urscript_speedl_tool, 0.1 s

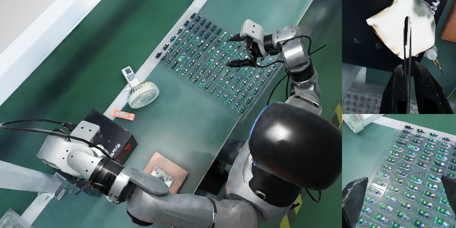R 182 701 450, -79 60 16, 22 3 98, 82. L -214 669 100, 0 100 0, 94 0 -33, 7. Camera 851, 0 94 34, 100 0 0

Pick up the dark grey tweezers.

speedl(in_tool([0.000, 0.000, 0.000, 0.00, 0.00, 0.00]), a=5) # right
rq_move(0) # right
speedl(in_tool([-0.002, 0.006, 0.023, 0.00, 0.00, 0.00]), a=5) # left
rq_move(251) # left
